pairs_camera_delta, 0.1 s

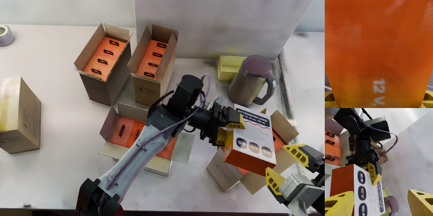R 241 109 538, -59 -57 58, 40 -82 -40, 58. L 201 66 705, 94 35 1, 27 -71 -65, 45. Camera 1022, 3 -48 -87

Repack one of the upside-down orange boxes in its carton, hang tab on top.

R: position x=-5 y=+3 z=+20 rotation rx=-9.8 ry=+1.4 rz=-3.9 grip=-13 | L: position x=-1 y=+0 z=-4 rotation rx=+28.3 ry=+11.4 rz=-0.2 grip=-5
